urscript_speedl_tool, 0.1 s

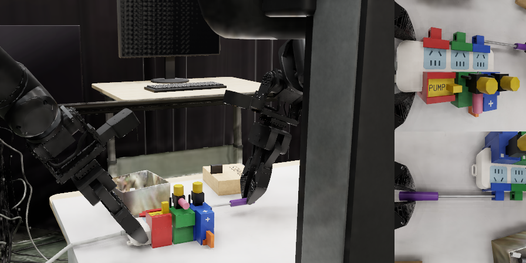R 111 370 1009, -32 94 -13, -39 0 92, 14. L -109 386 863, 54 81 23, 39 0 -92, 69. Camera 400, 0 21 98, 100 0 0

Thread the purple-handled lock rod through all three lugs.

speedl(in_tool([0.044, 0.002, 0.019, 0.00, 0.00, 0.00]), a=5) # right
rq_move(255) # right
speedl(in_tool([0.000, 0.000, 0.000, 0.00, 0.00, 0.00]), a=5) # left
rq_move(177) # left
